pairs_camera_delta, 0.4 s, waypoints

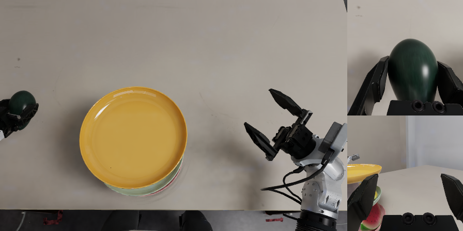R 161 -11 506, -74 -67 -11, 62 -73 31, 81. L -355 -27 654, 20 -52 83, 98 18 -13, 57. Camera 685, 0 -37 -93

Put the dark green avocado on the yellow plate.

R: position x=+0 y=+0 z=+0 rotation rx=+0.0 ry=+0.1 rz=+0.0 grip=+1 | L: position x=+89 y=-16 z=-103 rotation rx=+5.1 ry=+20.5 rz=+22.7 grip=-12
